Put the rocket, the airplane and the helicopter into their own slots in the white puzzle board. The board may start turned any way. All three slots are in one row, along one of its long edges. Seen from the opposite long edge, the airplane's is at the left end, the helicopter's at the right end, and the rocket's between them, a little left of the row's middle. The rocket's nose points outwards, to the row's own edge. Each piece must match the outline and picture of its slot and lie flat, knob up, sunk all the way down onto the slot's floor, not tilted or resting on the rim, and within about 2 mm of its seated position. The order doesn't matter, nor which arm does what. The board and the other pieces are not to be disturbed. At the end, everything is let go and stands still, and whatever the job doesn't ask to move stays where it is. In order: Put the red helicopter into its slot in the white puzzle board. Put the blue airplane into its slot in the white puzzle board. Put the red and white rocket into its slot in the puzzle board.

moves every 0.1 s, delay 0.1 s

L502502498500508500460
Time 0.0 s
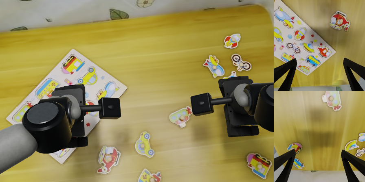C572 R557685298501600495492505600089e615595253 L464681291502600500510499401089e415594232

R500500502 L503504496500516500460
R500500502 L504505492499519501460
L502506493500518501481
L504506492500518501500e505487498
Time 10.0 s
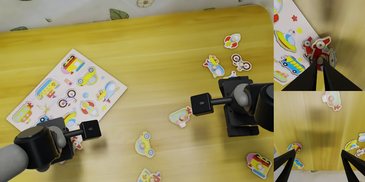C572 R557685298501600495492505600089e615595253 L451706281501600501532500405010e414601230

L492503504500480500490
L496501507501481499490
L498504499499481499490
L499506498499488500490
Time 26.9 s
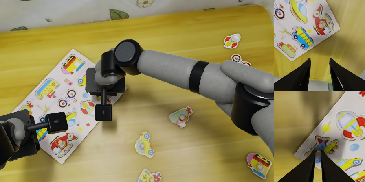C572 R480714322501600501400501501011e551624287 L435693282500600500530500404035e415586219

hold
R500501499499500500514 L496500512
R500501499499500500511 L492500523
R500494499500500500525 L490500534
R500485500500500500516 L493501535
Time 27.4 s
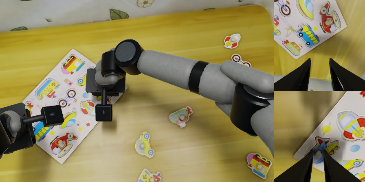C572 R480715322501600500400501500023e551624287 L432692288499600500530501405035e414588221

R500484500500500500510 L494501528
R515484509502500499500 L494502528
R525485512503500499500 L492502531
R526486513503500498500 L492502529
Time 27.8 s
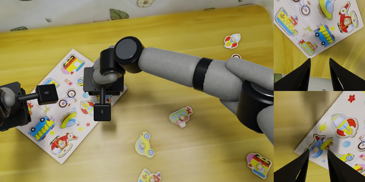C572 R480709322499600501400499499035e554621287 L427692300500600500530500405035e414592228

R530490514503500498500 L495502526
R532490514 L494503524
R538489517503500500500 L493502528
R528493513 L497501519
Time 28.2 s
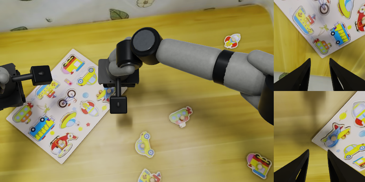C572 R491705327500600504400500498035e562617288 L423692311499600500530501405035e415596234

R528494512502499499500 L499502515
R530495512502498499500 L497503516
R537493517503499499500 L494502521
R530495514 L498502513
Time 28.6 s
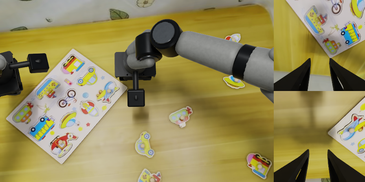C572 R501703332499600506400499497035e568613287 L421692318500600501530501405035e416599239

R528495512502500499500 L502503504
R529494514503499500500 L502503499
R537494518504499500500 L502503499
R530496514 L501502499
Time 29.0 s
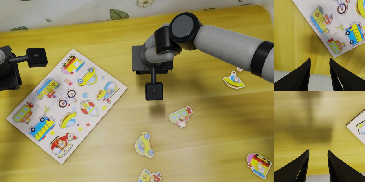C572 R511702336499600509400499495035e574611286 L420692321500600501530501405035e417600241

R528496513 L501502499
R530495514502499499500
R537494519504500499500
R531495515503501499500
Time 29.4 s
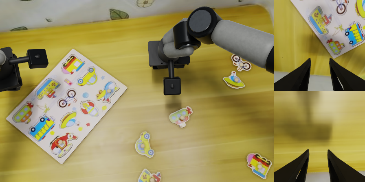C572 R522702340499599511400500494035e578609285 L421692320500600500530500405035e417600241

R529496514502501500500
R530496515503499500500
R537496518504500500500
R530497513
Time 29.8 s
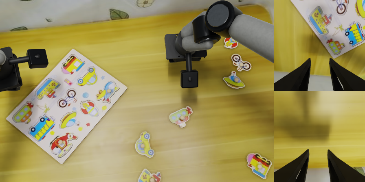C572 R532702346498599515400500493035e581608284 L421692320500600500530500405035e417600241

R528497513502501499500
R529498514502499500500
R536498516503499500500
R529499511
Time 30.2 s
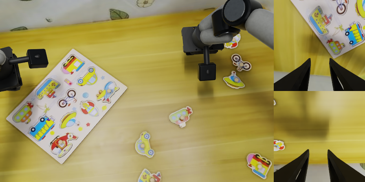C572 R543701352498598519400500492035e583607283 L421692320500600500530500405035e417600241

R528502509
R530502512501500500500
R535501516503500500500
R523501509
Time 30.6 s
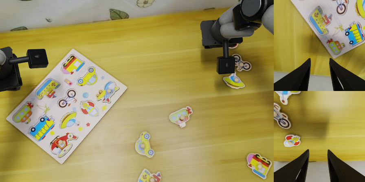C572 R555701357499598521400501492035e584607283 L421692320500600500530500405035e417600241

R522503508501499500500
R525503510502499501500
R529504511
R516503505501500500500
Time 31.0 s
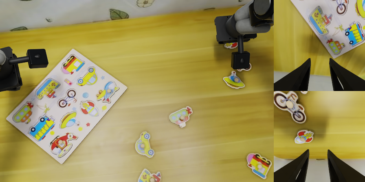C572 R565702362498597524400500490035e584609283 L421692320500600500530500405035e417600241

R511504504502499500500
R506504505
R511504506
R510503506502500500500
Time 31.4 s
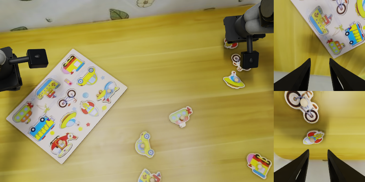C572 R571704363498597525401501489035e584611283 L421692320500600500530500405035e417600241

R504502504
R501503502
R501503502
R499504503
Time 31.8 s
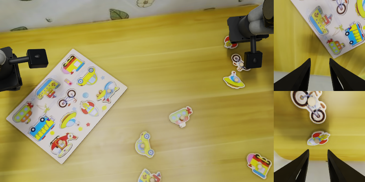C572 R573706364498596526401501489035e583612284 L421692320500600500530500405035e417600241

R498504502
R498504502
R499503502
R500501502
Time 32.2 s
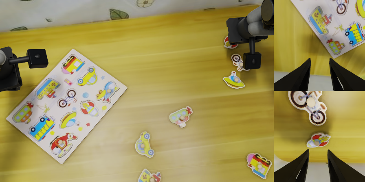C572 R573708364498596526401501489035e582613284 L421692320500600500530500405035e417600241

R499500502
R499499502
R499498503
R499499502
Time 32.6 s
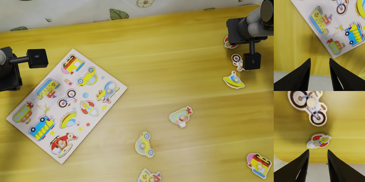C572 R573708364498596526401501489035e582614284 L421692320500600500530500405035e417600241

R499499502
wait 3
R502504503500500500493
R503508504500500500493
R501509501500500500495
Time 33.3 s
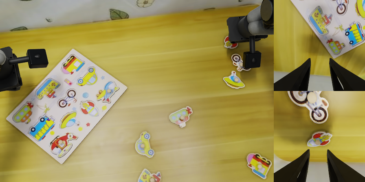C572 R574708366498596528401501489031e580614285 L421692320500600500530500405035e417600241

R498509498
R500508499
R501507500
R500507499
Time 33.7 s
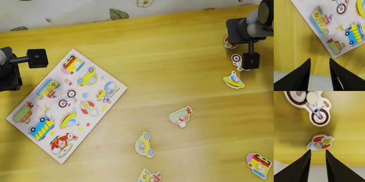C572 R574711366498596528401501489028e578616286 L421692320500600500530500405035e417600241

R499505499
R499505499499500500493
R501505499499500500493
R500505498
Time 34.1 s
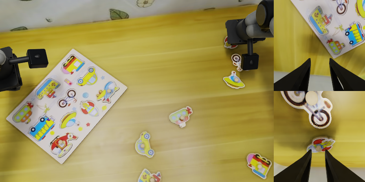C572 R574713366498596528401501489023e576618286 L421692320500600500530500405035e417600241

R499504498500500500479
R500502498500500500479
R502501498499500500490
R503501498499500500490
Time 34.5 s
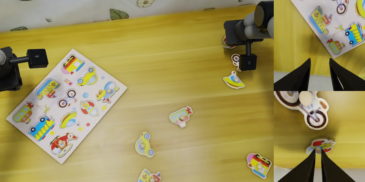C572 R573714366497596528401500489011e576618286 L421692320500600500530500405035e417600241

R503501498499500499490
hold
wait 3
R500491500
R499482500
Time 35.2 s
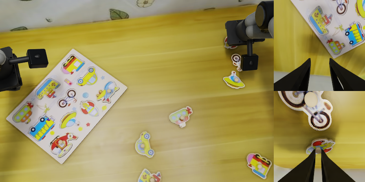C572 R574714366497596527401500489011e577618286 L421692320500600500530500405035e417600241

R490478495501507500490
R485476494502514499490
R480480490502514499490
R479485488502513498490
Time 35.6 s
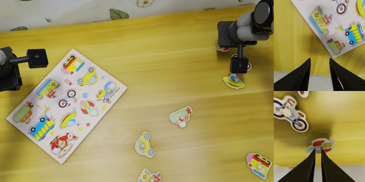C572 R566709361499597526400499500011e584612283 L421692320500600500530500405035e417600241

R477488486501512499490
R475490486501511499490
R475491488501512499490
R474492487501512499490
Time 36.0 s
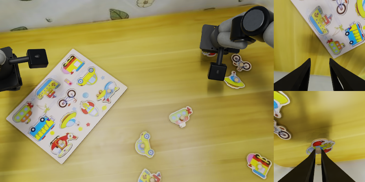C572 R554705354504597526401500516011e589608280 L421692320500600500530500405035e417600241

R473493486501511499490
R472494485501511499490
R472494485501511500490
R471495485501511500490
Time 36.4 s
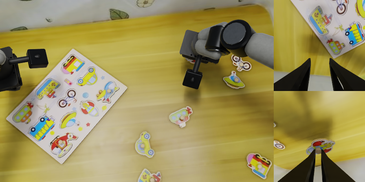C572 R542703347509596525405500531011e590608279 L421692320500600500530500405035e417600241

R469496485501512500490
R466497484500511500490
R464497482500510500490
R465499482500511500490
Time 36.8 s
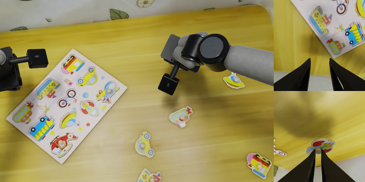C572 R531701342513596525411500547011e587609280 L421692320500600500530500405035e417600241

R465501480499511500490
R465501480499510500490
R464500480499510500490
R464500480500510501490
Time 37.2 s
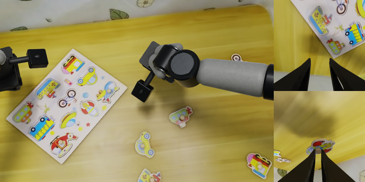C572 R519701335517596522420501560011e581613283 L421692320500600500530500405035e417600241

R463501480500510501490
R464502480499511500490
R464501481500511500490
R465501483500510500490
